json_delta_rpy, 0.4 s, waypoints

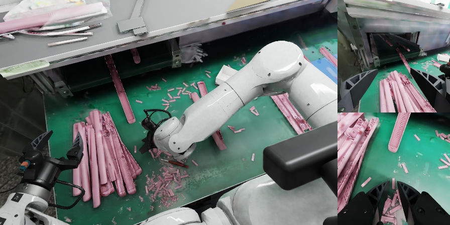R 344 168 21, 45 22 -87, 45 -90 0, 19. L 360 409 215, 88 -39 -29, -40 -92 2, 90. Camera 49 200 796, 43 -15 -89, -33 -94 0

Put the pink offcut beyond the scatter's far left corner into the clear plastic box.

{"right": {"position": {"x": 4.4, "y": 2.7, "z": -10.2}, "rotation": {"roll": -0.1, "pitch": -0.1, "yaw": -0.2}, "grip": 0.00}}
